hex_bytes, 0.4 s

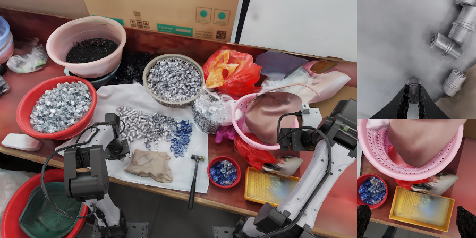R 376 625 327, 2 89 45, 100 -1 -3, 94. L -256 919 394, 0 100 0, 95 0 30, 13. Camera 947, 0 84 55, 100 0 0

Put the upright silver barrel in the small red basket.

8008008008008008000017988C65437B38C57DEFFF
